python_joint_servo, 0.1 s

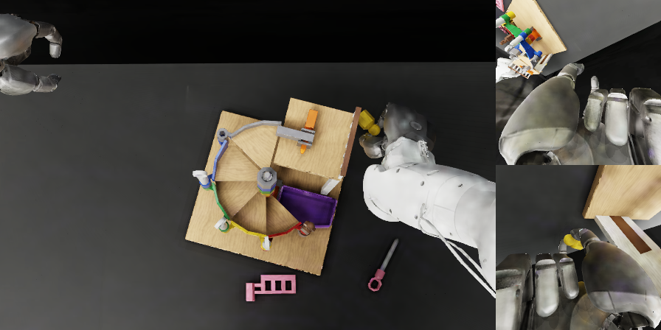R joints 100 -12 -67 71 -11 -42 -21, 534 -197 37, 16 18 -97, -68 73 2, 20, tips -47 -80 194, -44 -108 194, -26 -77 96, -8 -80 90, 10 -86 79. L joints 122 -56 -44 73 -71 8 9, 566 331 251, 3 -26 -97, 99 12 0, 28, tips -47 77 194, -46 113 194, -25 79 99, -6 81 93, 14 87 84. Camera 260 33 1030, 20 0 -98, 2 -100 0
right.servo_j([1.751, -0.209, -1.177, 1.243, -0.197, -0.738, -0.374])
right.gripper.move(0.020)
right.move_thumb(-0.047, -0.080, 0.194)
right.move_index(-0.044, -0.108, 0.194)
right.move_middle(-0.026, -0.077, 0.096)
right.move_ring(-0.008, -0.080, 0.090)
right.move_little(0.010, -0.086, 0.079)
left.servo_j([2.130, -0.973, -0.774, 1.273, -1.241, 0.145, 0.158])
left.gripper.move(0.028)
left.move_thumb(-0.047, 0.077, 0.194)
left.move_index(-0.046, 0.113, 0.194)
left.move_middle(-0.025, 0.079, 0.099)
left.move_ring(-0.006, 0.081, 0.093)
left.move_little(0.014, 0.087, 0.084)

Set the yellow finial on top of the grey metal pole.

right.servo_j([1.890, -0.241, -1.192, 1.379, -0.202, -0.745, -0.403])
right.gripper.move(0.000)
left.gripper.move(0.030)
left.move_thumb(-0.047, 0.077, 0.193)
left.move_index(-0.045, 0.112, 0.194)
